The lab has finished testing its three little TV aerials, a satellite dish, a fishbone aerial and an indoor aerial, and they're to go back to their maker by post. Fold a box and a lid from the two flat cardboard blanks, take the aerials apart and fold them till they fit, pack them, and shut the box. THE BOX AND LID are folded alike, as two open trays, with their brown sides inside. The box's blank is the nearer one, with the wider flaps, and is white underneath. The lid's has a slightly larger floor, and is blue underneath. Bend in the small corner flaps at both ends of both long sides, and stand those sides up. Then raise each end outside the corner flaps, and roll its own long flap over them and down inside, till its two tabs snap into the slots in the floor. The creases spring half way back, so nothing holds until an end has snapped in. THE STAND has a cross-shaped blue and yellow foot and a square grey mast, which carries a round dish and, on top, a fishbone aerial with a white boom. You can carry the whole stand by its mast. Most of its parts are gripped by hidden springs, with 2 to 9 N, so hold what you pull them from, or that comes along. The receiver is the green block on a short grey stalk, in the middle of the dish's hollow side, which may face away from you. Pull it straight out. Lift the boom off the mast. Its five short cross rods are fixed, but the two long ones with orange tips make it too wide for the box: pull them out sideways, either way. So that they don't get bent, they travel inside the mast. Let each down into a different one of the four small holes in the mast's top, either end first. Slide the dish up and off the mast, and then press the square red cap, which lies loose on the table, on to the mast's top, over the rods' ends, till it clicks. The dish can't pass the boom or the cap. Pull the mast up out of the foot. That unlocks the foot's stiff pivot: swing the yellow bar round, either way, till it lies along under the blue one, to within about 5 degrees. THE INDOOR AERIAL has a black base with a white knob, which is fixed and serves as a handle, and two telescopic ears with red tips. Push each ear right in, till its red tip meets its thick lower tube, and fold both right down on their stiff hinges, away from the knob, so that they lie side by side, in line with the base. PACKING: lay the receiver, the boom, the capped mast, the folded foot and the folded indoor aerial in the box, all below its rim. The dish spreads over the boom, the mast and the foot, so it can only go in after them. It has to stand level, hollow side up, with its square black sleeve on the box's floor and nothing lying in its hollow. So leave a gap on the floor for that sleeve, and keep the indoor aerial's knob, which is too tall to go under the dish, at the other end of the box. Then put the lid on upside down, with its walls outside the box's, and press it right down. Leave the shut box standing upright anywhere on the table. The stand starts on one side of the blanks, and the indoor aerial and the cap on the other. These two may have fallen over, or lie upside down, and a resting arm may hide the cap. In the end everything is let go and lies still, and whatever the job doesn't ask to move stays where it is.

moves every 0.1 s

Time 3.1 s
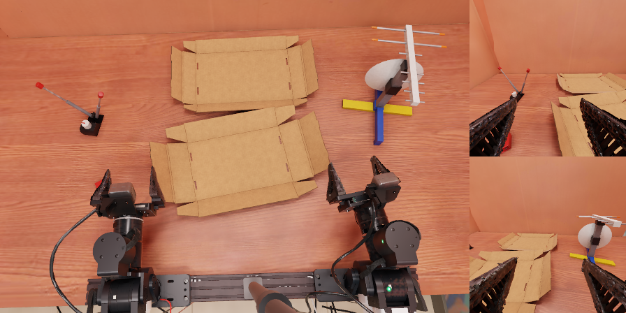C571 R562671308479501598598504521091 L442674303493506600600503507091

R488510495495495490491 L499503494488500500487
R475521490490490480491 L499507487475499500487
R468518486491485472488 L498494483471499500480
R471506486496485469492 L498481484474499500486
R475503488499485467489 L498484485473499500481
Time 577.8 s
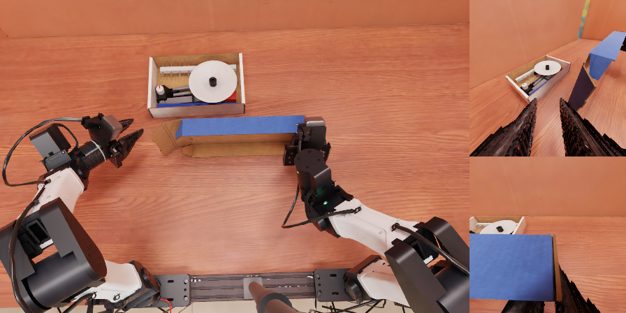C571 R539689337495530595600499505008 L439686335567529568570506429033

R496510496496495495492 L509510494497502498500
R496510496496495495492 L509510494497502498500
R496510496496495495492 L519510491496502498500
R496510496496495495492 L529511489496503498500
R496510496496495495492 L537511487495502498506
R496510496496495495492 L536508488495501498506
R496510496496495495492 L534508488494500498507
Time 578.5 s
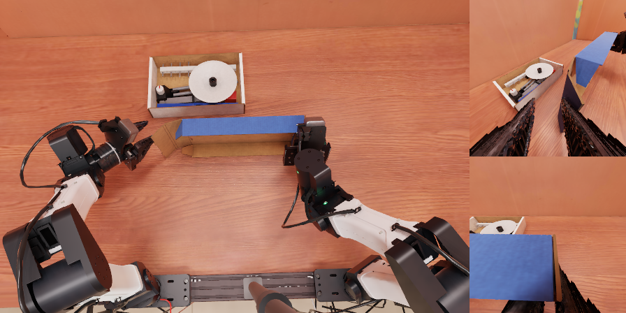C571 R539689337495530595600499505008 L449686333570528566567507426039

R496511496496495495492 L533510487492499498500
R496510496496495495492 L530510486493510499505
R496511496496495495492 L526510485494522500500
R496510496496495495492 L525505486500534502500
R496511496496495495492 L527499488510542502500
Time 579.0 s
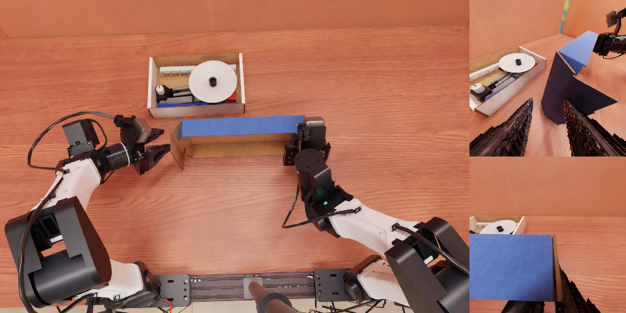C571 R539689337495531595600499506008 L458690328582537543552483416045

R496510496497495495492 L531495490520542502507
R496510496497496495492 L534494493526541501507
R496511496496496495492 L526496498527529501500
R497511496496496495492 L515500502525517501500
R497511496497496495492 L507500500516508500500
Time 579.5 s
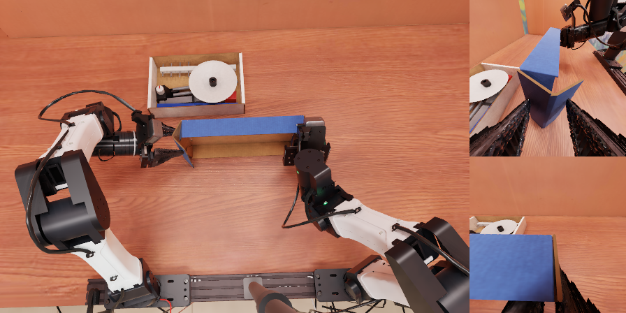C571 R539689337495531595600499506008 L466688326593534515517497401051

R497511496497496495492 L507501498508504499500
R497511496496496495492 L507502498504503498500
R497511496496496495492 L507502497501502498500
R497510496496496495492 L507502497501502498500
R496510496496496495492 L507502497500502498500
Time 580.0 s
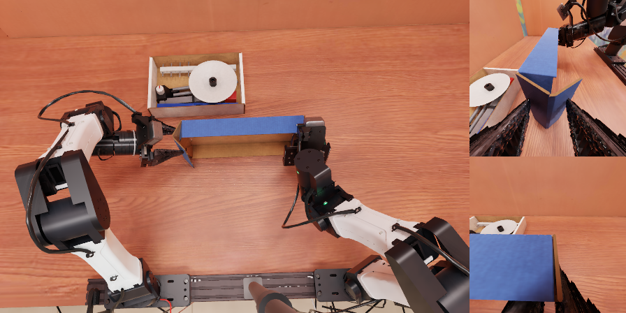C571 R539689337495530595600499506008 L466688326593534515515502401051

R497510496496496495492 L507502497500502498500
R497510496497496495492 L507502497
R497510496497496495492 L507502497
R497511496496496495492 L507502497
R497511496496496495492 L506502497
R497511496496496495492 L506502497
R496511496496496495492 L506502497
R496510496496496495492 L506501497
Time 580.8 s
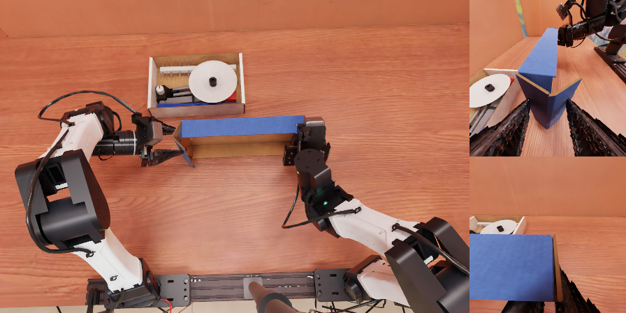C571 R539689337495530595600499506008 L466688326593534515515503401051

R497510496496496495492 L506501497
R496510496497496495492 L504502495
R496510496497496496492 L503502492500500497500
R497511496496496495492 L502502490500500497500
R497511496496496495492 L505502490499500497500
R496511496496496496492 L508502491
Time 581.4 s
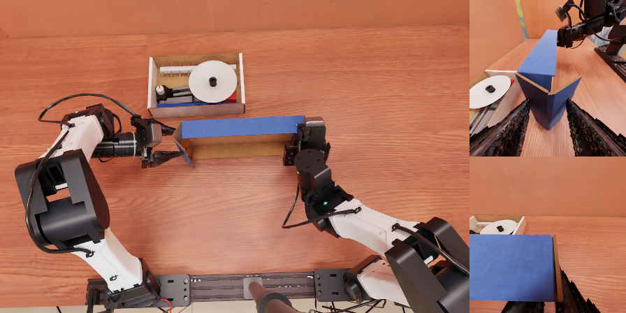C571 R539689337495530595600499506008 L466688326593532516515505401051

R496511496496496496492 L508502491
R496511496496496496492 L508501491497501500500
R496510496496496496492 L507501491496501500500
R496510496496496496492 L507501491496501501500
R496510496496496496492 L507501491496502501500
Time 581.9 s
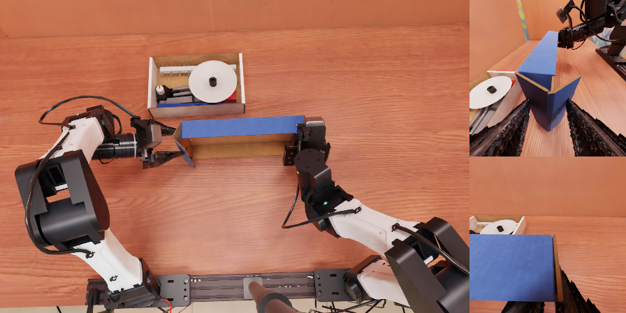C571 R539689337495530595600499506008 L467689326594530518517506402051

R496510496497496496492 L507501491496502501500
R496510496496496496492 L507501491497502501500
R496511496496496496492 L507501491497502501500
R496510496496496496492 L507501491497502501500
R496511496496496496492 L502501492497502501500
R496510496497496496492 L497501492497501501500
R496510496496496496492 L492500494
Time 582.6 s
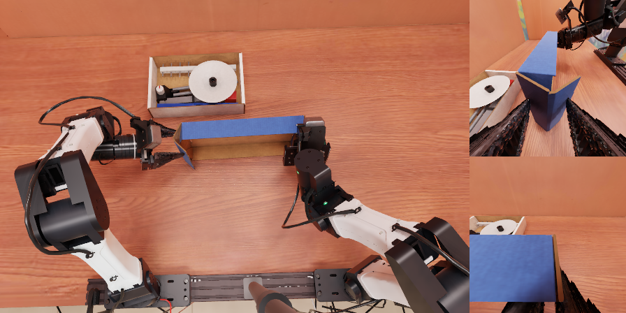C571 R539689337495530595600499506008 L466688324594530517516503401052

R497511496496496496492 L488501498
R497510496497496496492 L489502498
R498511496497497496492 L492503496503501502500
R498511496496497496492 L493504493502500503500
R498511496496497496492 L494504491
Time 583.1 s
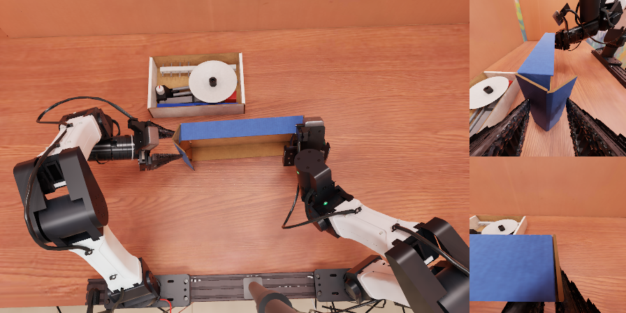C571 R538689337494531595600498507008 L466688323595529515515504401052

R498511496497497496492 L498504492
R498511496497497496492 L501504494
R499511496496497496492 L504502495
R498511496496497496492 L506499495498499502500
R498511496497497496492 L508497495497499502500
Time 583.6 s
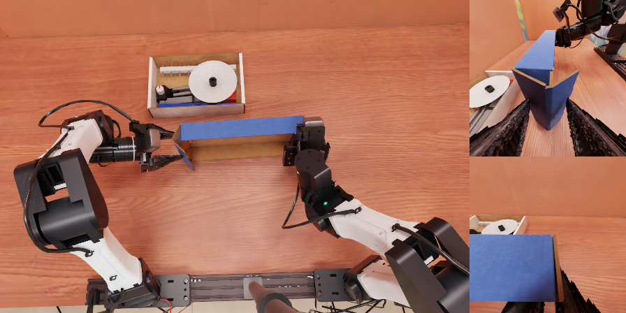C571 R538689337494531595600498507008 L466690324594530517516507402052

R498511496497497496492 L510497494496500501500
R498511496496497496492 L510497494496501500500
R498511496496497496492 L510498493496501500500
R498510496497497496492 L509498493497501500500
R498511496496497496492 L509498492497501500500
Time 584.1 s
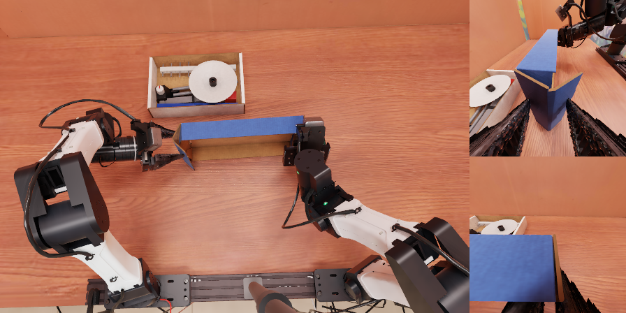C571 R539689337494531595600498507008 L466690324593530519518506402052

R498511496496497496492 L508498492497502500500
R498510496496497496492 L508498492498502500500
R498510496497497496492 L508498492498502500500
R498510496497497496492 L508498492498502500500
R498511496496497496492 L508498492498502500500
R498511496496497496492 L501498493497502500500
R498510496496497496492 L493497493497501500500
R498510496496497496492 L485498496
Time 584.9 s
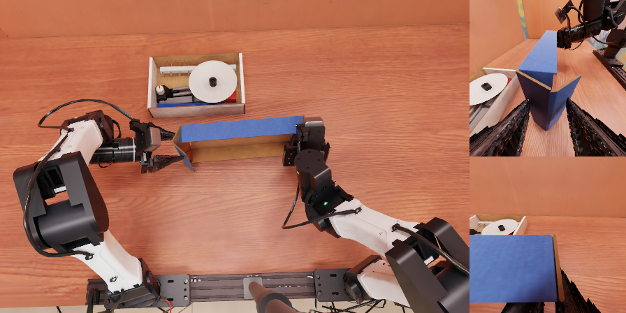C571 R538689337493531595600498507008 L466689323594530516517500401052

R498510497497497496492 L480500501502499502500
R499510497497498496492 L483501503504499503500
R499511497497498496492 L481502501503498504500
R499511497497498496492 L482503499501498505500
R499511497497498496492 L481504497500497505500
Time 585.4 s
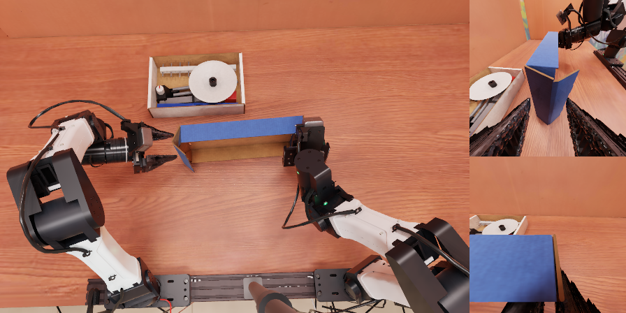C571 R538689337493531595600498508008 L462688323594530519519502402052

R499511497497498496492 L484503497499498505500
R499511497497498496492 L487503495499498505500
R500511497497498496492 L488502492499499505500
R500511497497498496492 L488502490499498505500
R500511497496498496492 L488502488499498505500
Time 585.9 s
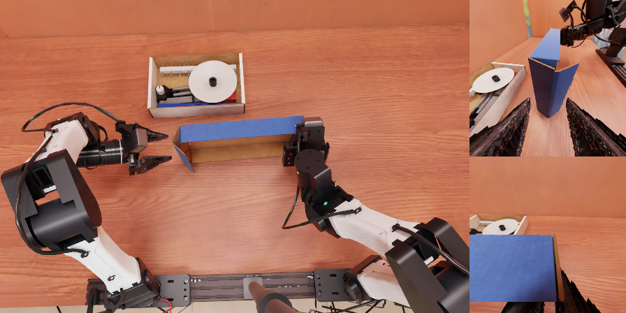C571 R538689337493531595600498508008 L458689322593532521522501402052

R500511497496498496492 L491501489500499504500
R500510497497498496492 L493500491500500504500
R500511497497498496492 L494500492500500504500
R500511497497498496492 L494500492501500504500
R500511497496498496492 L494500493501500504500
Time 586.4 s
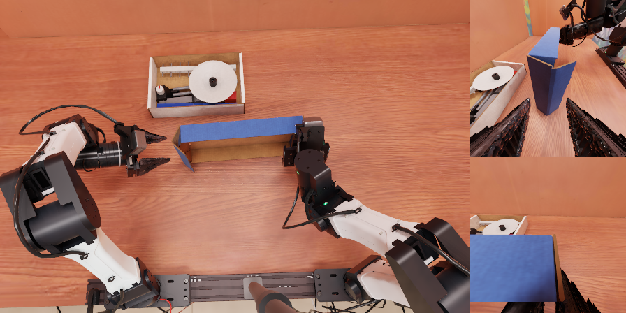C571 R538689337493531595600498508008 L458689321592532521522501403052

R500511497497498496492 L495500493500500503500
R500510497497498496492 L495500493500500503500
R500511497497498496492 L494500493500500503500
R500511497497498496492 L494500493500500503500
R500511497497498496492 L494500493501500503500
R500511497496498496492 L495500493501500503500
R500511497496498496492 L495500493500500503500
R500511497497498496492 L494500494501500503500
R500510497497498496492 L494499494501500504500
R500511497497498496492 L494499494501500504500
R500511497497498496492 L494499494501500504500
R500511497497498496492 L494499494501500503500
R500511497496498496492 L495499494501500503500
R500511497496498496492 L496500494
R500510497497498496492 L497501494
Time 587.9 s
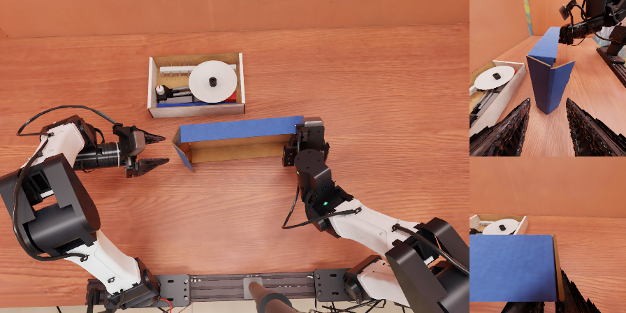C571 R538689337493531595600498508008 L457689321592533522523501403052

R500510497497498496492 L497501495
R500511497497498496492 L497501495
R500511497497498496492 L497501495
R500511497497498496492 L497501495
R500511497496498496492 L497501495
R500511497497498496492 L497501495
R500510497497498496492 L497500496
R500511497496498496492 L498500498
